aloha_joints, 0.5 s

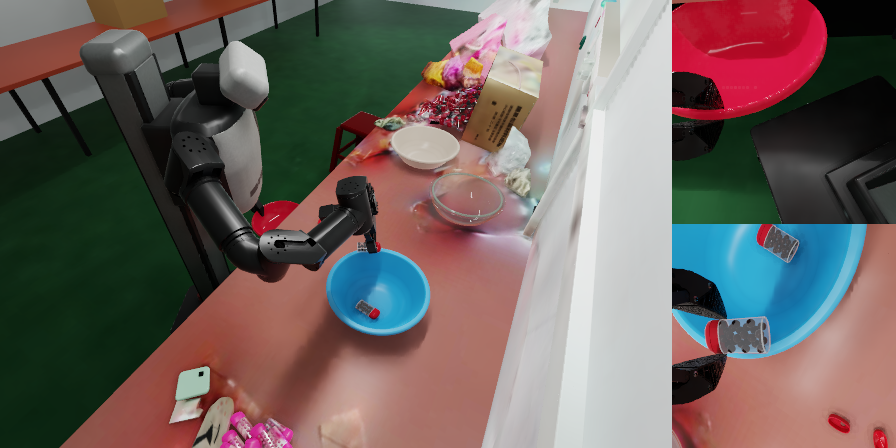R joints -67 -43 74 -100 38 -34 73, 471 -104 161, 26 12 -96, -2 99 12, 39. L joints 75 11 16 -110 -97 -23 4, -21 277 -75, 46 -23 -85, -76 38 -52, 7. Camera 386 -888 1030, -4 71 -70, 100 5 0
[1.300, 0.189, 0.272, -1.921, -1.687, -0.397, 0.068, 0.08, -1.171, -0.743, 1.290, -1.742, 0.667, -0.586, 1.278, 0.42]

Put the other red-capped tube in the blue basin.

[1.300, 0.189, 0.272, -1.921, -1.687, -0.397, 0.068, 0.00, -1.122, -0.784, 1.292, -1.444, 0.913, -0.793, 0.930, 0.28]
